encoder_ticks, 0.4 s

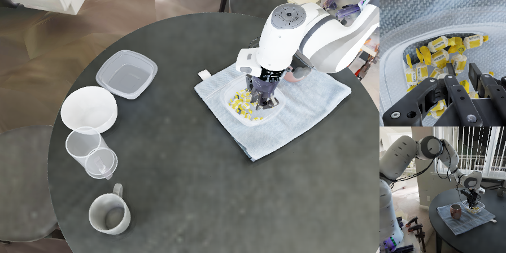R joints 5 44 -10 -95 12 137 2, 673 -50 30, -2 0 -100, 23 97 0, 26. Camera 1140 153 763, -30 -35 -89, -74 67 -1
2103,2549,1929,962,2186,3608,2073,26

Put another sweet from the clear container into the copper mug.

2101,2558,1931,966,2188,3611,2069,26
